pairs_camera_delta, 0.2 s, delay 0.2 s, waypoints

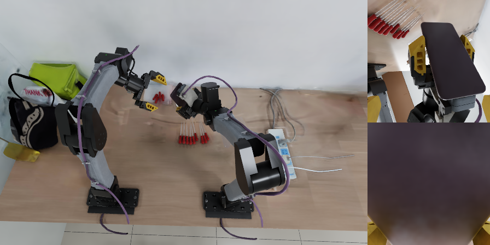R 3 -93 847, -60 -28 75, 57 -81 15, 72. L -96 -107 766, 81 33 49, 34 -94 7, 92. Camera 842, 2 -46 -89

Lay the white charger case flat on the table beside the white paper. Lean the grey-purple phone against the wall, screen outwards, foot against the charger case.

R: position x=+9 y=-82 z=+27 rotation rx=+0.3 ry=+5.2 rz=+31.0 grip=-19 | L: position x=-45 y=-4 z=-14 rotation rx=+7.1 ry=-14.1 rz=+0.1 grip=+1
